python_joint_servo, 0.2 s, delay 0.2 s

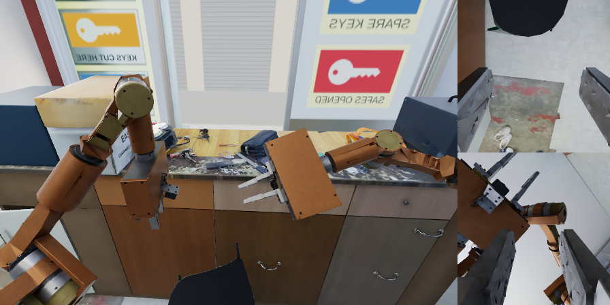R joints 36 44 15 -90 133 45 79, 743 -38 187, -10 93 -35, -67 -32 -67, 22. L joints -34 89 -58 -75 -50 138 20, 768 161 102, 0 0 -100, -100 -7 0, 42. Base. Camera 397 1 460, 88 0 -47, 0 -100 0
right.servo_j([0.622, 0.763, 0.268, -1.573, 2.325, 0.782, 1.375])
right.gripper.move(0.022)
left.servo_j([-0.593, 1.554, -1.009, -1.313, -0.873, 2.407, 0.341])
left.gripper.move(0.042)
base.move(0.000, 0.000, 0.000)

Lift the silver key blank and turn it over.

right.gripper.move(0.021)
base.move(0.014, -0.013, 0.014)
